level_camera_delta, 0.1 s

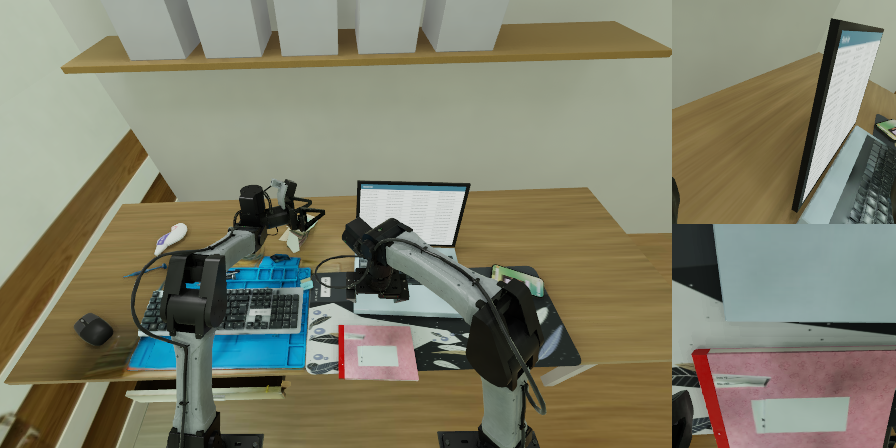R 81 689 358, -1 100 1, 100 1 -3, 98. L -82 628 620, 89 14 43, 45 -38 -81, 98. Camera 806, -2 75 66, 100 2 0

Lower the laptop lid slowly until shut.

R503513492492500498501 L535485522507502499500
